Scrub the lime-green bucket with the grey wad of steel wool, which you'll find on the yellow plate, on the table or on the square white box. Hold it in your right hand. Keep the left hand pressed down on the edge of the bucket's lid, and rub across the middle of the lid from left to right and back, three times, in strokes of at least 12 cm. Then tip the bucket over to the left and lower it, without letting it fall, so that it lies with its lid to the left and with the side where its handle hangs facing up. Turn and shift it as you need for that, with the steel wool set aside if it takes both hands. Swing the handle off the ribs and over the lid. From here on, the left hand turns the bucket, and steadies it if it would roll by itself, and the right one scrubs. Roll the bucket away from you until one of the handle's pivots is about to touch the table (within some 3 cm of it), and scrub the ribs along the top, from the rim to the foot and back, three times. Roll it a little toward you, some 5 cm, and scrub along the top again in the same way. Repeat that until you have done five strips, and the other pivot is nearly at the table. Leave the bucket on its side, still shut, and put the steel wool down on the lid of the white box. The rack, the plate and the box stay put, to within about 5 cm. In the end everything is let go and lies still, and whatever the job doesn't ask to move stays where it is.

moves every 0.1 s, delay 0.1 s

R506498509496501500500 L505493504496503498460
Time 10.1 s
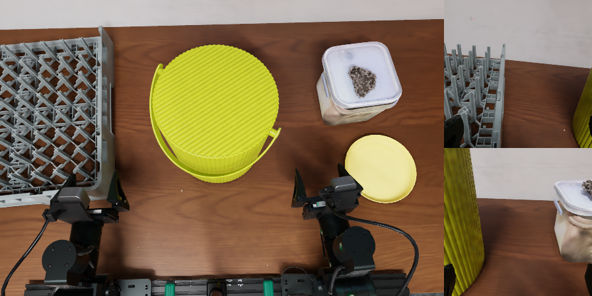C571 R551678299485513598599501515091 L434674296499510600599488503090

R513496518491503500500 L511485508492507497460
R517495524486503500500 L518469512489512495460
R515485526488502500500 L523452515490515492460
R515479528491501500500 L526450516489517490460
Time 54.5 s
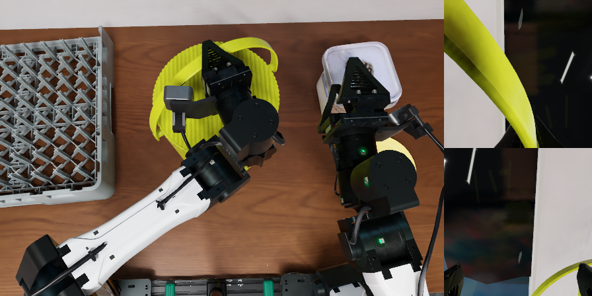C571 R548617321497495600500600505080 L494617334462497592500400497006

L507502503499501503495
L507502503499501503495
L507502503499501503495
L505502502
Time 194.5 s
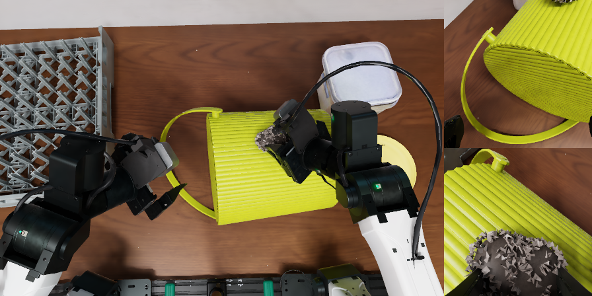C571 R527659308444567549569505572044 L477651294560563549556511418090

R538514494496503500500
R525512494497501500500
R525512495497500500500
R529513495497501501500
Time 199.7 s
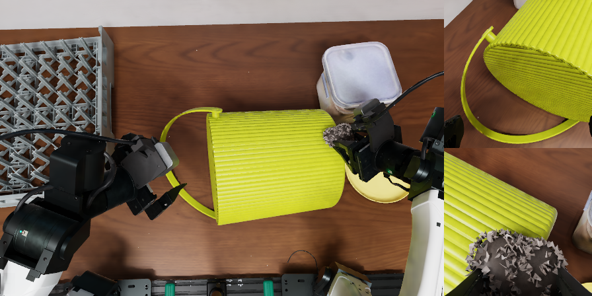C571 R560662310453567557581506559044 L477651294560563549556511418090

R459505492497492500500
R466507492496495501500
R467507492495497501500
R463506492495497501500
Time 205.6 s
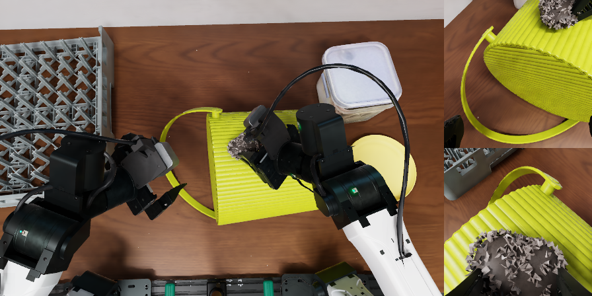C571 R515658304437565543562508578044 L477651294560563549556511418090

R538512504500506496500
R539512504500506495500
R543512504500507495500
R551512505500509495500
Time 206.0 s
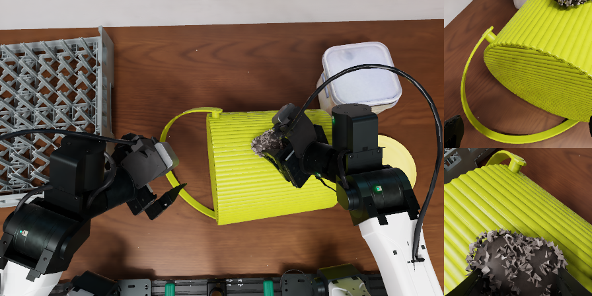C571 R526659306439565546567510574044 L477651294560563549556511418090

R540512504500506494500
R540512504500506494500
R544511504500507494500
R551510505501508494500
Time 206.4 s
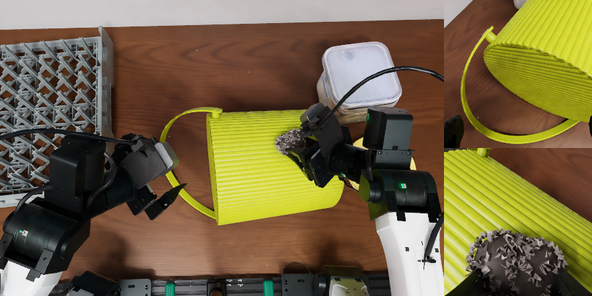C571 R538660306442565550572511569044 L477651294560563549556511418090

R540509505501506494500
R542509506501506493500
R548509506500507492500
R556510507499509491500
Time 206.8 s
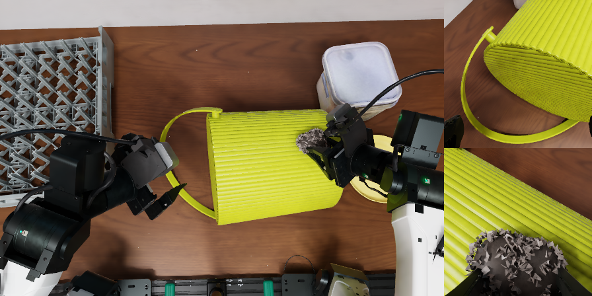C571 R549661307444564553576513564044 L477651294560563549556511418090

R544510506500506491500
R515507502501501491500
R490504499501498491500
R476504498499497491500
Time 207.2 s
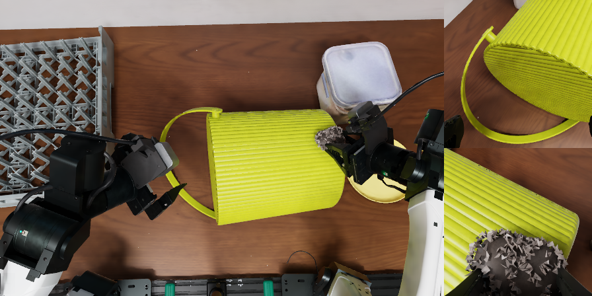C571 R554662309447565554577511563044 L477651294560563549556511418090

R478505497498498494500
R477507496497499496500
R473506497497499497500
R464505495497498497500
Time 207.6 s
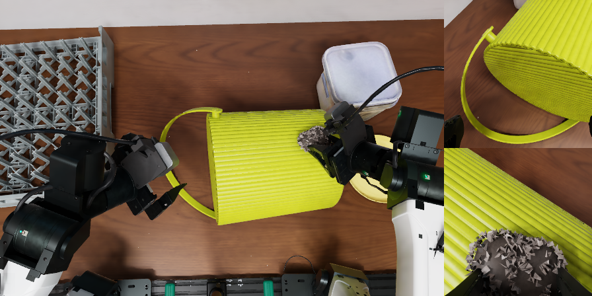C571 R543660308445566551571506570044 L477651294560563549556511418090

R476507496496500498500
R477507497496501498500
R472506498497500498500
R464505497498498498500
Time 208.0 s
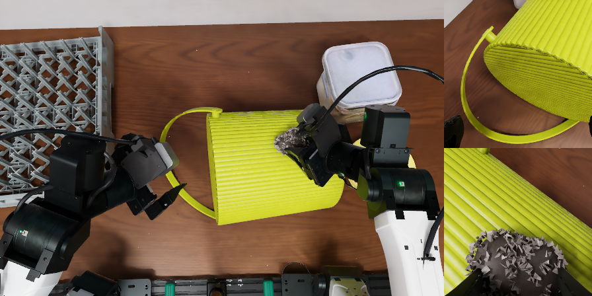C571 R531659306442566548566505575044 L477651294560563549556511418090

R476507497497501498500
R476507498496501498500
R471506498497500498500
R463503497498498499500
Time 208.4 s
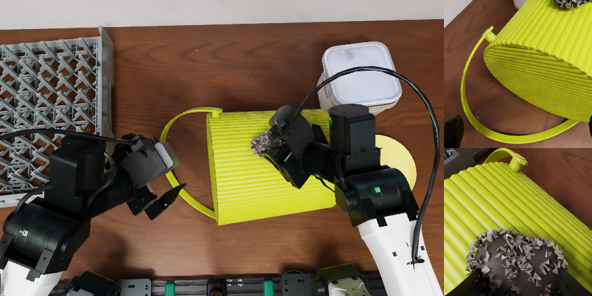C571 R519658304439565545562503579044 L477651294560563549556511418090

R474504499497500499500
R474504501497500498500
R472504502498499498500
R470503502498498499500
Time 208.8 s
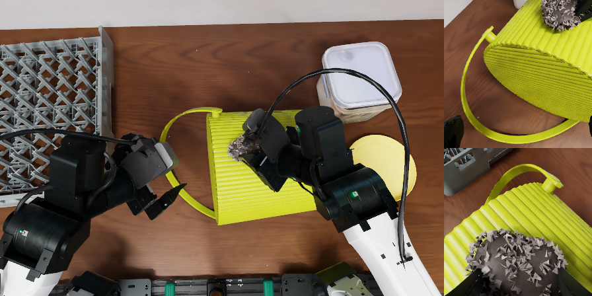C571 R508657303437565542557503582044 L477651294560563549556511418090

R475504502498499499500
R481505502
R494493503
R506481503498503499500
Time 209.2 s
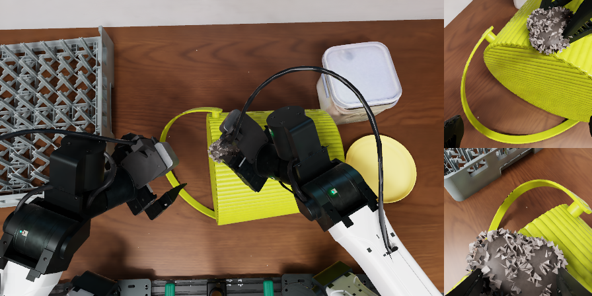C571 R502657302436566539555504583044 L477651294560563549556511418090

R507480505
R504483505502502501500
R502485507504502501500
R502485507504502502500
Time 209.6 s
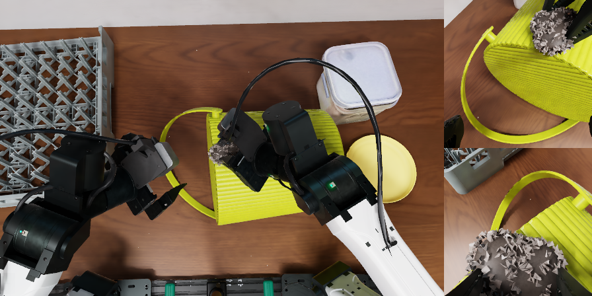C571 R502657301438570536555506583044 L477651294560563549556511418090

R502485507504502502500
R502484507505502502500
R502485507504502502500
R501486506504502502500
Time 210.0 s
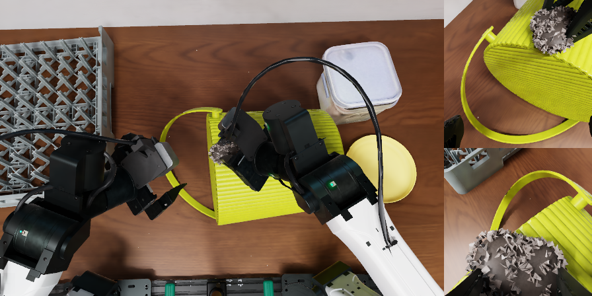C571 R503656302438570536556506583044 L477651294560563549556511418090

R501489505504501501500
R501494503
R501495502
R500496501
